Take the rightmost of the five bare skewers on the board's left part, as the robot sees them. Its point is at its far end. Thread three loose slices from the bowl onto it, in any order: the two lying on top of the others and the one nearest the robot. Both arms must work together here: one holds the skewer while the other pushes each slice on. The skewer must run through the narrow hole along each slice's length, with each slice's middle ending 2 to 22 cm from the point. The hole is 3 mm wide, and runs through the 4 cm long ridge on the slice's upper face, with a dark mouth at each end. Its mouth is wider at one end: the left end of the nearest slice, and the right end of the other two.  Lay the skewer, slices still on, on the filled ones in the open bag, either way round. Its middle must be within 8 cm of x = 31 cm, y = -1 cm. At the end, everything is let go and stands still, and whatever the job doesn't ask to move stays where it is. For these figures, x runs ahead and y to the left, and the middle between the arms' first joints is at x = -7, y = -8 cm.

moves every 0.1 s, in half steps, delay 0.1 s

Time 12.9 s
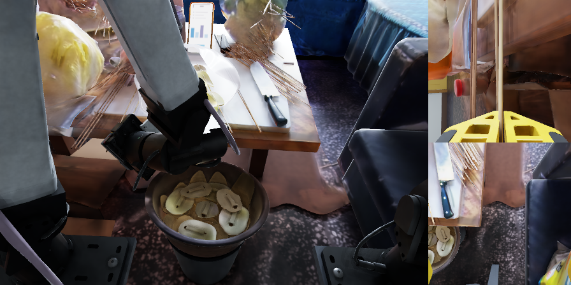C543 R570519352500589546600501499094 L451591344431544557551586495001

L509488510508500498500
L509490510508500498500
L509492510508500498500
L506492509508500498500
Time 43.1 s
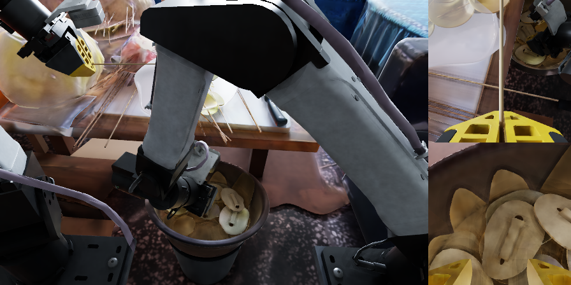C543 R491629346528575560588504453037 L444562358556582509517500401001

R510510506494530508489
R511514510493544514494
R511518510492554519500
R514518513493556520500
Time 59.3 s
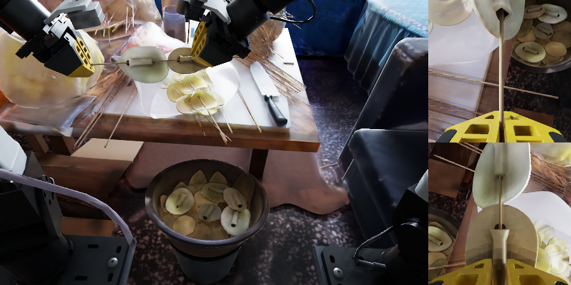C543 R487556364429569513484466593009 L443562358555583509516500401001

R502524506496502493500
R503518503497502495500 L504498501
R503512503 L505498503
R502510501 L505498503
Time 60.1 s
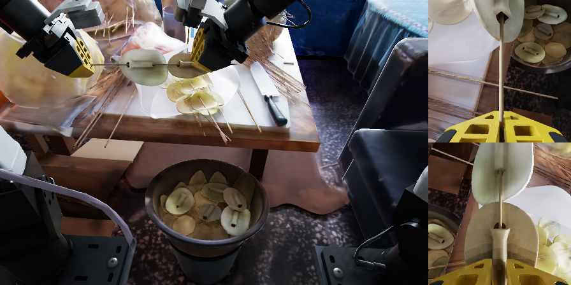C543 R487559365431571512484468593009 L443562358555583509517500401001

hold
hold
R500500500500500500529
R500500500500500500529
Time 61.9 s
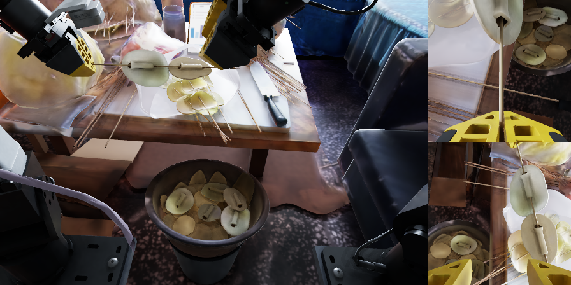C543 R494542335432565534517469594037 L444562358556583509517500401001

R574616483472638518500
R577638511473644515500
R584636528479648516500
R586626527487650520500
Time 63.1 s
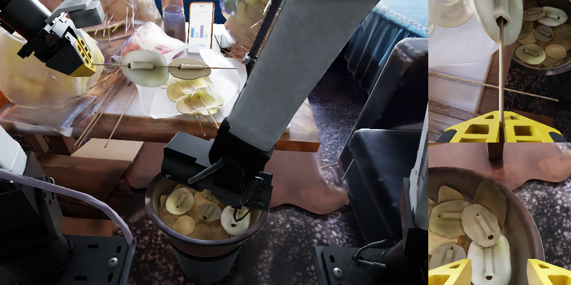C543 R514613335527578557592497460037 L444562358556583509517500401001

R493596545506564517500
R486570541506548517500
R489530530508530514500
R501508518506518507500
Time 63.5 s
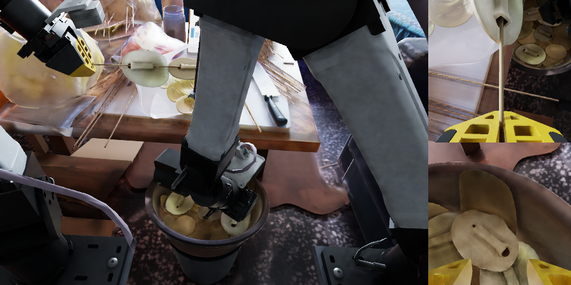C543 R511628341536580549578504437037 L444562358556583509517500401001

R509498510505510503500
R509498510504506501500
R511498510
R511498510
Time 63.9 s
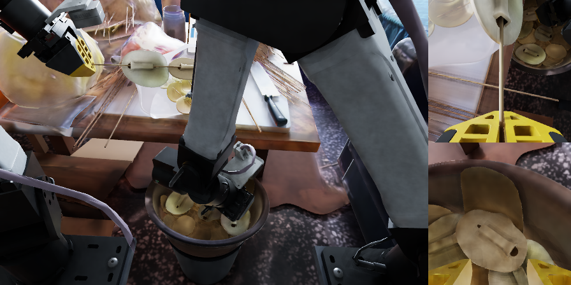C543 R511628341535580548576505435037 L444562358556583509517500401001

R510498508
R508498506
R507498502
R507498502
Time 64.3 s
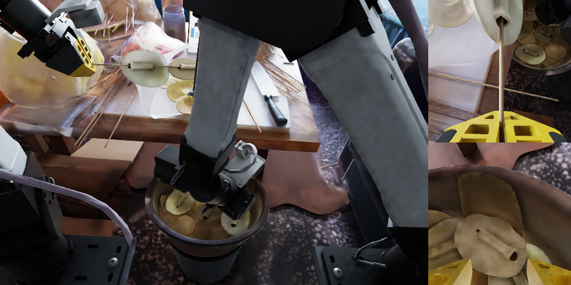C543 R512628342536580548575506434037 L444562358556583509517500401001

R506498500
R506500498
R504500499
R504500499
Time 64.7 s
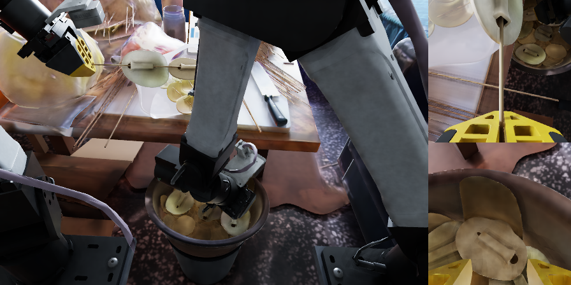C543 R512627342537579549575506434037 L444562358556583509517500401001

R503500497
R503500497
R503500497
hold
hold
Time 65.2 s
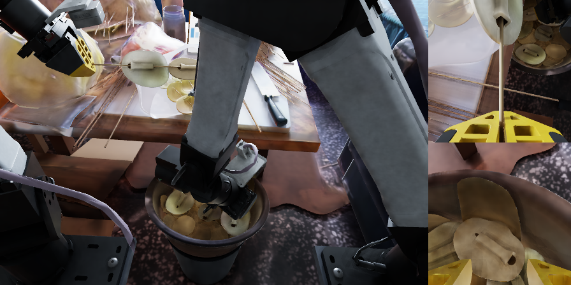C543 R513627342537579549575505434037 L444562358556583509517500401001

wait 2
R504516507499496498500
R510532514497494497500
R518540514496492493500
R520540511494490491500
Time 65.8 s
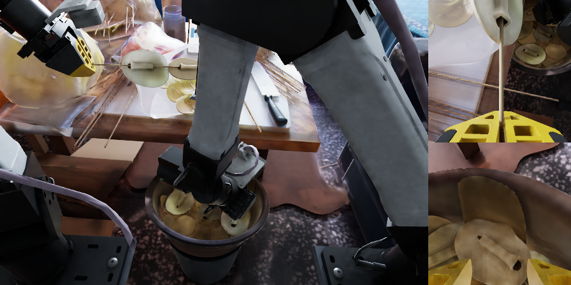C543 R514631344536579549575506434037 L444562358556583509517500401001

R512530505496490493500
R507526502496492493500
R504518499497494495500
R501512502499496496500
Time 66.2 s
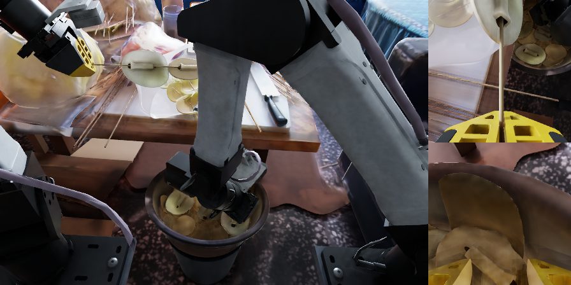C543 R515636344537579549577504437037 L444562358556583509517500401001

R497506503
R497504503
R497504503
R497504503
R497504503
R497502503
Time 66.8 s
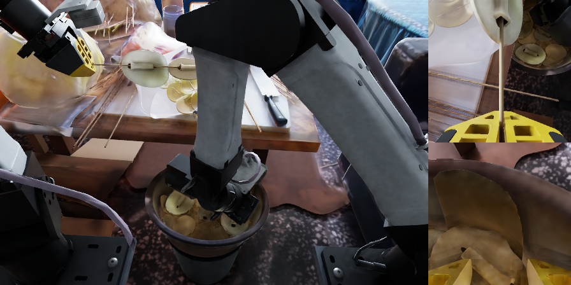C543 R515636345537579549578504437037 L444562358556583509517500401001

hold
hold
R496500501
R496500501
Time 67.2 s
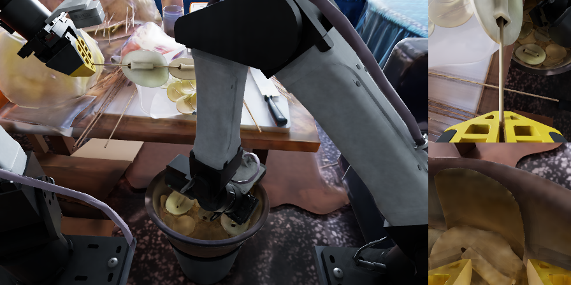C543 R515637345537579549578503438037 L444562358556583509517500401001

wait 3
R490498503
R482496503
R476494502
R476494502
R471494499
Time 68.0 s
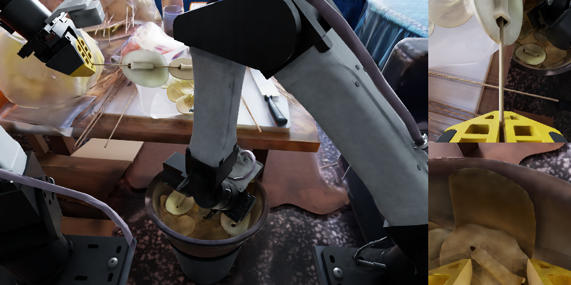C543 R513636346537579549578502438037 L444562358556582509517500401001

R468494498
R465494499
R465494499
R477488500
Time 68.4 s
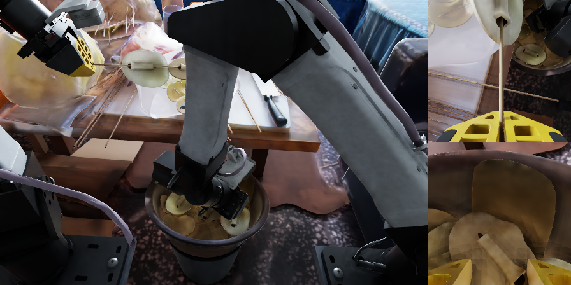C543 R509635347537579549578502438037 L444562358556582509517500401001

R491482498
R503476497
R510470497
R504468493500486508500
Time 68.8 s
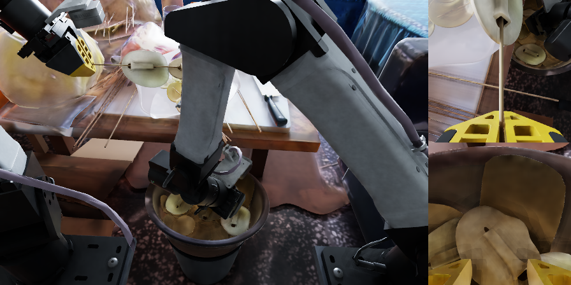C543 R508635346538579549578502438037 L444562358556582509517500401001

R494470491500470516500
R488472487497456519500
R491476480492448517500
R492480477491446513500
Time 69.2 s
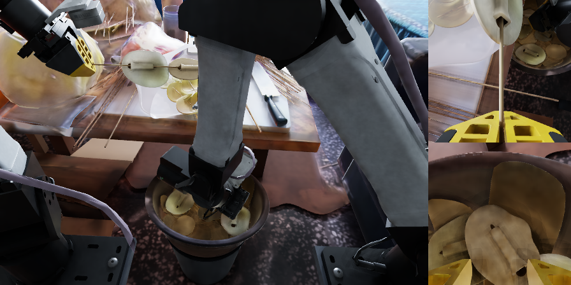C543 R507632346522580556585513449037 L444562358556582509517500401001

R494484479490446509500
R497488482490462503500
R496490486490476501500
R490488492495486503500
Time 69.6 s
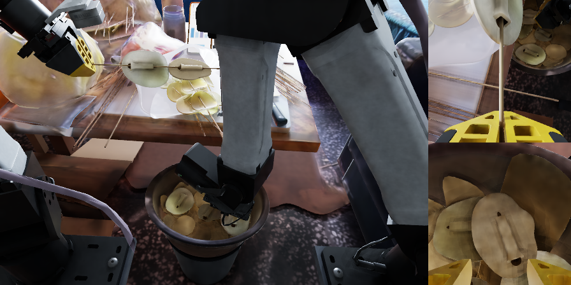C543 R507631343506582557594514469037 L444562358556582509517500401001

R491486498498492507500
R493486498498496507500
R495486497498498507500
R494488500498498507500
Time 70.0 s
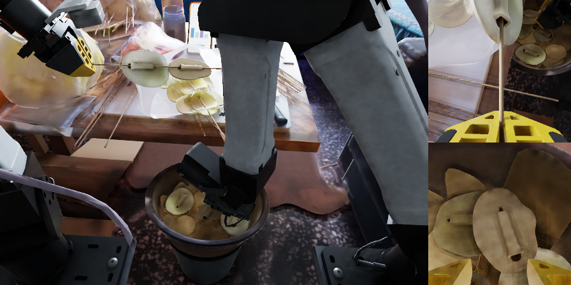C543 R507630343504583556595515472037 L444562358556582509517500401001

R498494499
hold
hold
hold
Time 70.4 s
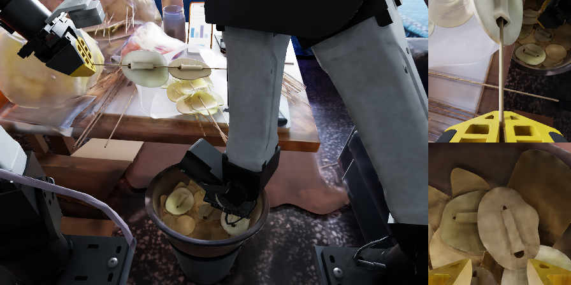C543 R506630342502583555595516472037 L444562358556582509517500401001

hold
hold
R504502507503490489488
R512506513505478480488
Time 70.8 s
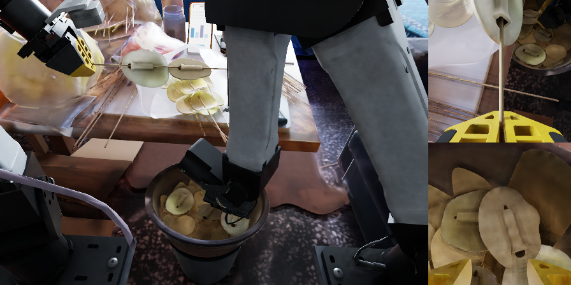C543 R506630343502583555595516473035 L444562358556582509517500401001

R517510518506466469494
R527518518506460459500
R536526511503458456500
R537530507503460456500
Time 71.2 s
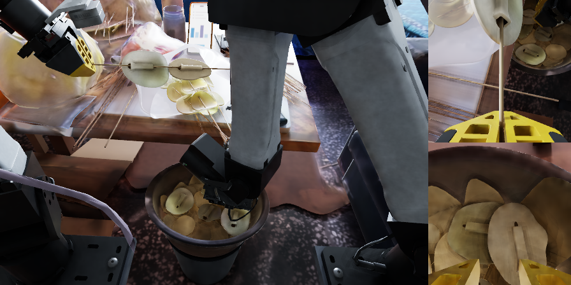C543 R506629346500581559599506491026 L444562358556582509517500401001

R530534511502472467500
R522538513502484477500
R514538515500492485500
R506534517501498489500
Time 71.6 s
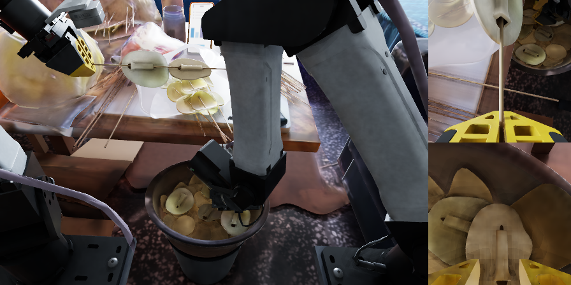C543 R510634347502581559600495503026 L444562358556582509517500401001

R502528516502500493500
R501524510
R503522505500500494500
R503520505
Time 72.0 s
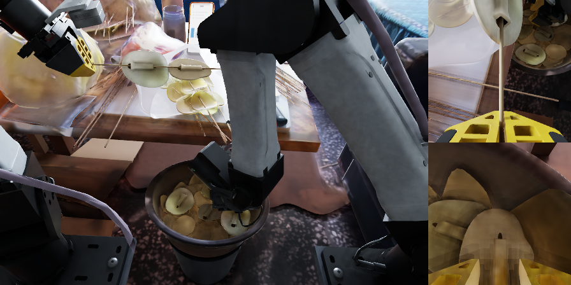C543 R509635348502580560600494504026 L444562358556582509517500401001

R503518505
R505516503
R505516503
R505516503
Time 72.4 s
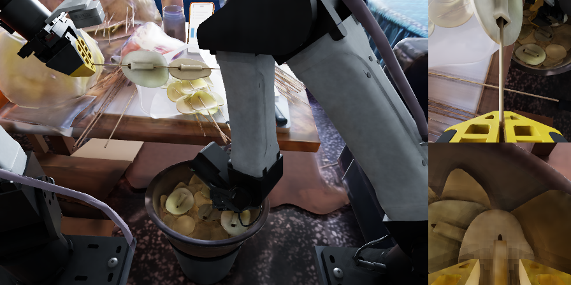C543 R509636348503580560600494504026 L444562358556582509517500401001

R505512503
R504508501
R504506501
R504506501
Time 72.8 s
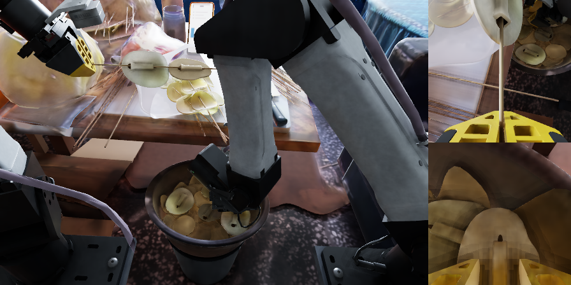C543 R509637349503580560600493504026 L444562358556582509517500401001

R504504499
R504504499
R504504499
R504504499
R504504499
R504504499
R504504499
R504504499
R504504499499502498474
R504504499499502498474
R507506496498502499492
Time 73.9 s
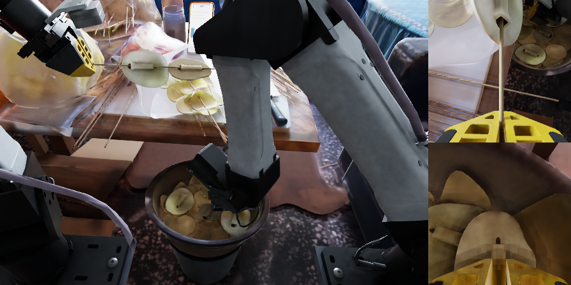C543 R509637349503579561600493504008 L444562358556582509517500401001

R507504496498500499492
R507504496498500499492
R507504496
R505504497
R502490499500500500492
R495474503501500502492
R498468501
R500462500501500502492
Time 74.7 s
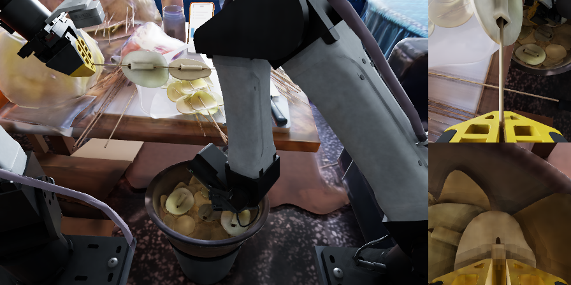C543 R510637349505580559600491503008 L444562358556582509517500401001

R498464499
R496466501503500503492
R491470504503500505492
R489470507505500505492
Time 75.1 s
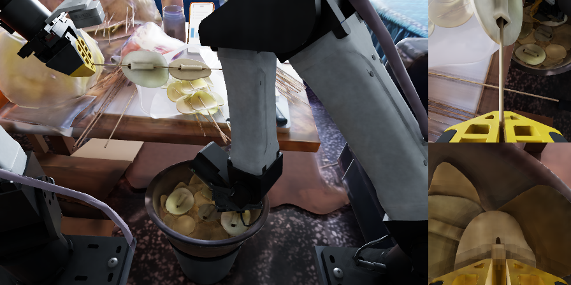C543 R511636348507581558599489504008 L444562358556582509517500401001

R487472507506500507492
R487472507506500507492
R487472507506500507492
R487472507506500507492
R486476508506500507492
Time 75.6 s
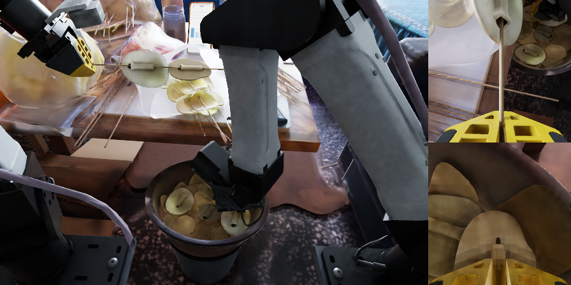C543 R512635348506581558599490503008 L444562358556582509517500401001

R489484507503500505492
R493490504
R493490506
R493490506
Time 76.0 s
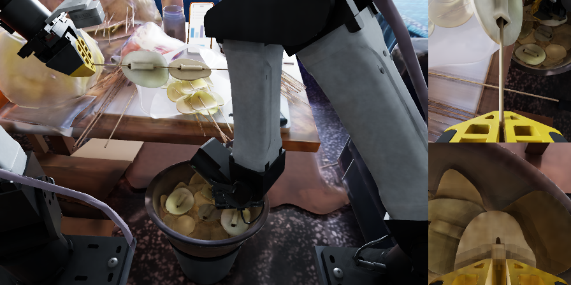C543 R511633348505581558600491504008 L444562358556582509517500401001

R496492507
R496492507
R498492507
R496492507
R498492507
R498492507
R498492507
R498492507
R500492508
R500494508
R500494506
R500494506
R498488494508500498492
R500482484512500499492
R503468472513504511492 L504500493499492498500
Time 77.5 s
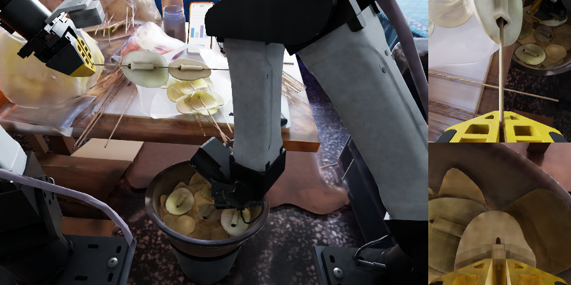C543 R511633346504582557600492504008 L444562358556582509517500401001

R503452470514508523492 L508500483501484498500
R510464458495506528492 L513496472503468497500
R525494438473502524492 L518482466507458496500
R519490431468498511492 L521476463505450495500
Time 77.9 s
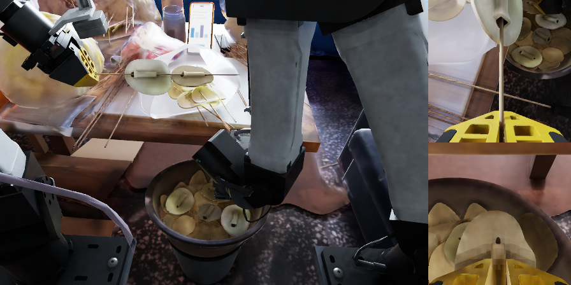C543 R510619347498572570600504499008 L446564354556582513524499403001

R506472434468496502492 L521480461502444491500
R505436441481500499492 L519486462499442490500
R506410445493504498492 L519488462499442490500
R525396462497514505492 L513488472499450490500
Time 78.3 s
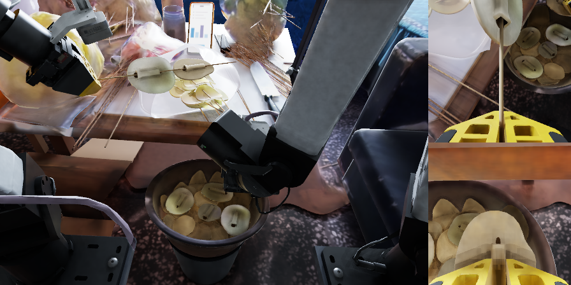C543 R514602340501574568600501497008 L450563346551580532550502413001

R540392479497526513492 L511488479497460490500
R534400512503542534492 L504492491497474495500
R520408536509556549492 L500494500499484496500
R511448559509568558492 L499494504500490500500
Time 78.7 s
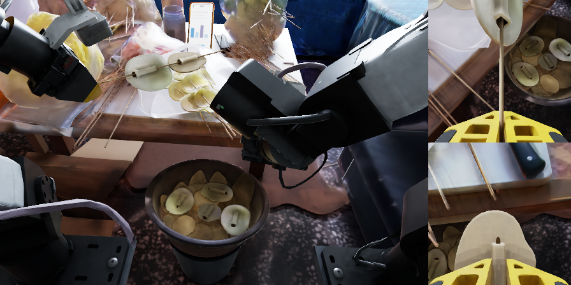C543 R522581341506567574598511482008 L451562343548579538562499422001

R503480567509576560492 L499494502
R488498582511578565492 L499492502
R475500593516578568492 L499494504
R444500603510560555492 L499496502
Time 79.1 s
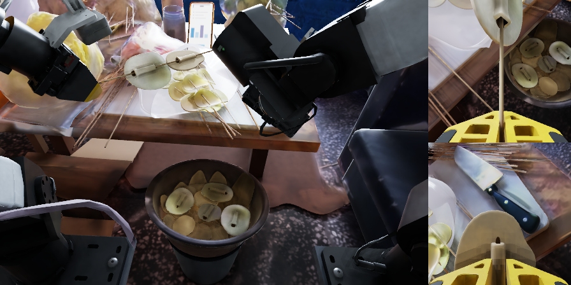C543 R524568357520556580569550448008 L451562343548579539565499424001

R419506610502540541492
R416516588491514523492
R425528561484498510492
R450546530478492502492
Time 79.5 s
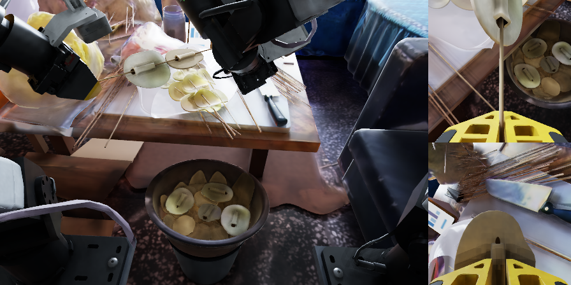C543 R514560372525551582550566444008 L451562343547579540565499424001

R466560513475490500492
R478568502475490498492
R479570499475490498492
R477570500475490498492
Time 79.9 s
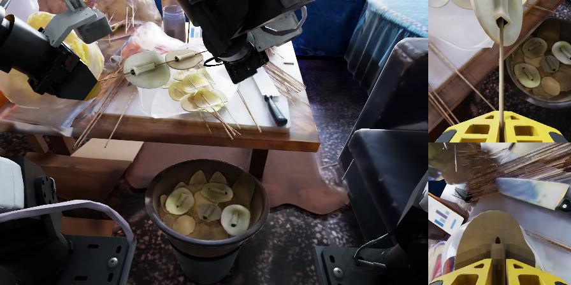C543 R512557374525550583549567444008 L451562343547579540565499424001

R477570500475490498492
R477564500477490500492
R479550497482490503492
R483532498487492505492
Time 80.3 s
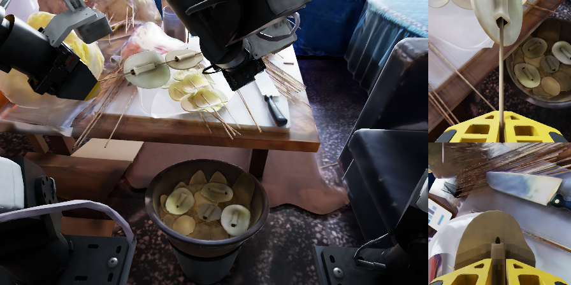C543 R511563375526555580552562441008 L451562343547579540565499424001

R487518497491494504492
R491510498495496503492
R496506499
hold
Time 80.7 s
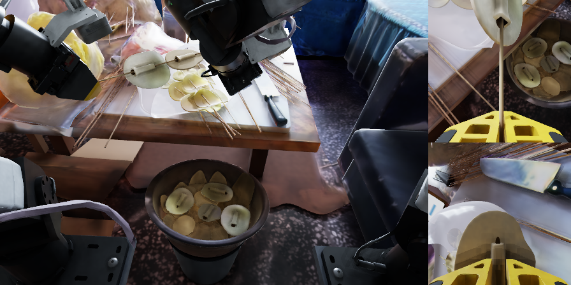C543 R509566374522559578552560440008 L451562343547579540565499424001

hold
hold
hold
R490484494488500493492
R480470487474498486492
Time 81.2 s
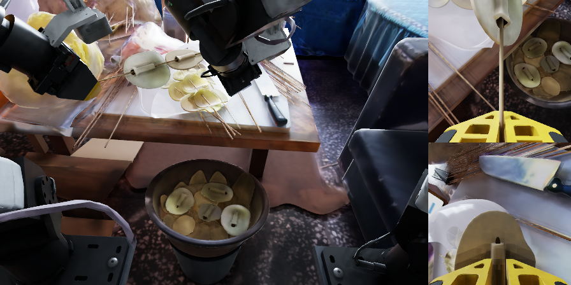C543 R510566374523560576553558438008 L451562343547579540565499424001

R455440485466496488492
R438422483464494491492
R409426493475494498492
R393442501485496504492
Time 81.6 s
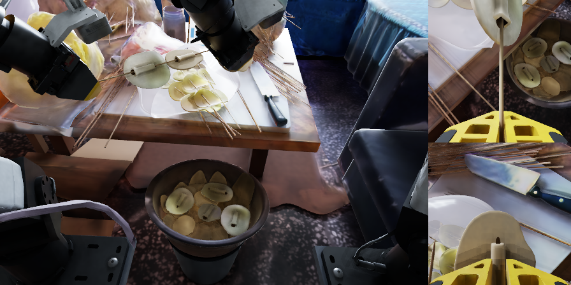C543 R504555372532573560561533428008 L451562343547579540565499424001

R404462504494498508492
R422472504500500508492
R452482500502500508492
R472490495503500505492
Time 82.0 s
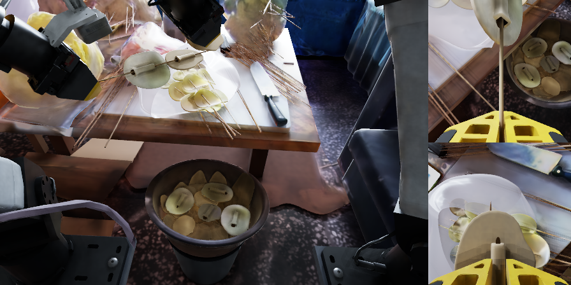C543 R492549374529575559561533428008 L451562343547579540565499424001

R487498491
R489500490
R489500490
R489500490
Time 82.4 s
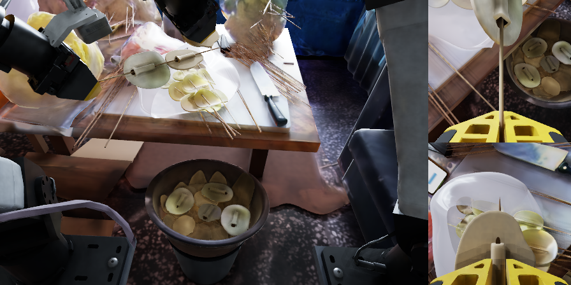C543 R491548374529575559561533428008 L451562343547579540565499424001

R492502492
R497500495
hold
hold
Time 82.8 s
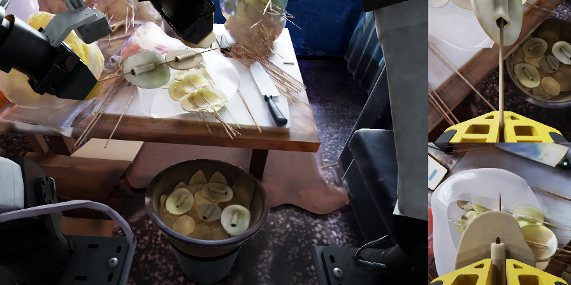C543 R490549373528576559561534428008 L451562343547579540565499424001

hold
R521498517502502499492
R543496536504502501492
R571502558503502497492
R600506573502502493492
R611502578502500491492
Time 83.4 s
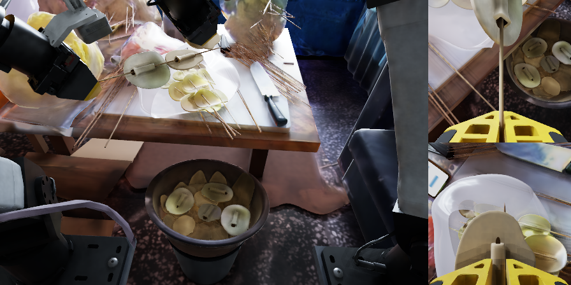C543 R494551380529575560559536428008 L451562343547579540565499424001

R608502575501498489492
R589532566496496486492
R573560559495494487492
R540564535493494489493
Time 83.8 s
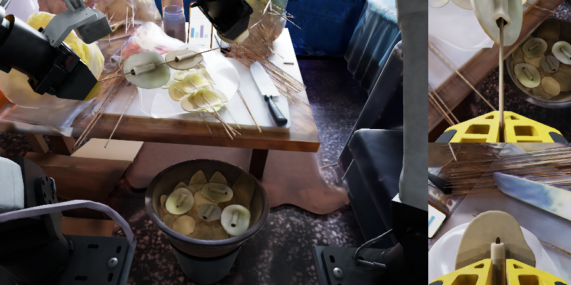C543 R509555396532571563557538427008 L451562343547579540565499424001

R516566512491494490493
R506552500490494492492
R507534496493496496492
R509522496495496497493
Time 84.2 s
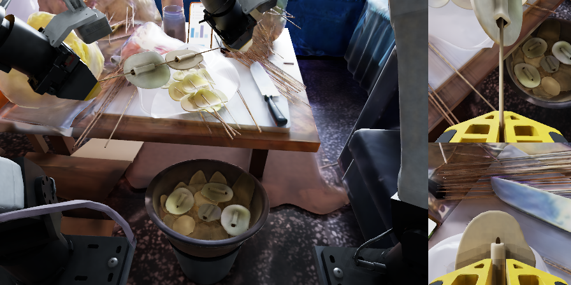C543 R511561398533571562559535428008 L451562343547579540565499424001

R510518497495498497492
R511516495495498497492
R511514495495498497492
R509514496
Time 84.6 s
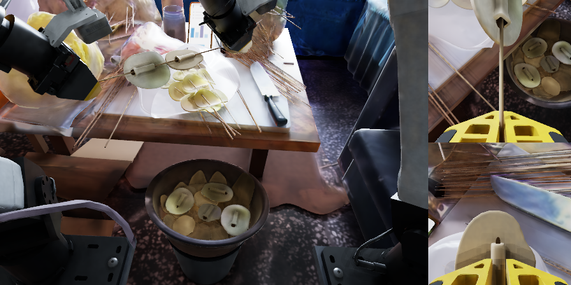C543 R511562398533571562560534428008 L451562343547579540565499424001

R506504498
R504500501
R504498501
R504496501
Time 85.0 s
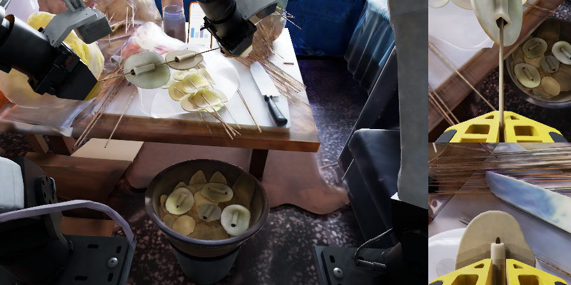C543 R511564397533572561561532428008 L451562343547579540565499424001

R505496503
R502494501
R501494502
R500494500
